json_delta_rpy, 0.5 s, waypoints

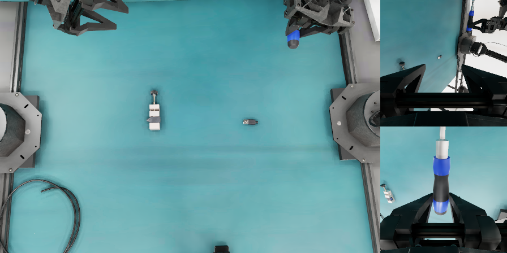R 194 -254 136, -1 36 -93, -8 -93 -36, 25. L 186 136 232, 0 -83 -55, 0 -55 83, 63. Camera -153 -2 784, 20 -1 -98, -3 -100 0

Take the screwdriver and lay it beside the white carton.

{"right": {"position": {"x": 21.8, "y": -119.8, "z": -71.4}, "rotation": {"roll": -19.6, "pitch": 3.0, "yaw": -3.6}, "grip": 0.00}, "left": {"position": {"x": -0.3, "y": 0.3, "z": -0.8}, "rotation": {"roll": 0.1, "pitch": 0.1, "yaw": 0.0}, "grip": 1.00}}
